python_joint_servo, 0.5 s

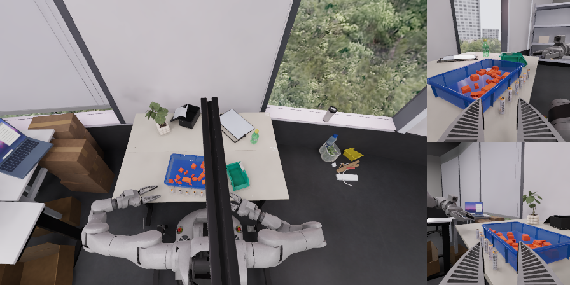R joints -29 -73 -116 -92 46 67 6, 373 -90 103, 49 87 -1, 87 -49 1, 59. L joints 31 80 98 -60 -93 -53 -78, 412 342 97, 40 -88 -27, -91 -41 0, 59. Camera -92 4 1378, 57 -2 -82, -1 -100 2
right.servo_j([-0.501, -1.273, -2.019, -1.609, 0.795, 1.169, 0.105])
right.gripper.move(0.059)
left.servo_j([0.534, 1.389, 1.707, -1.053, -1.626, -0.920, -1.368])
left.gripper.move(0.059)

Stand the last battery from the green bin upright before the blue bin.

finish()
